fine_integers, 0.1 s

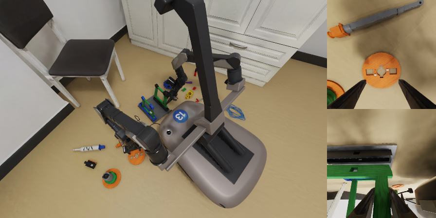R 272 -49 113, 6 76 -65, -100 9 1, 24. L 144 385 74, -15 5 -99, -43 -90 2, 66. Camera -182 429 1061, 38 -38 -85, -71 -71 0
27153,-4902,11313,-16199,17734,7616,2399,14419,38455,7427,-30369,6901,2504,6578

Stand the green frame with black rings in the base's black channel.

27361,-5102,10928,-16200,17743,7537,56,13966,38742,6620,-30246,6704,2626,6592
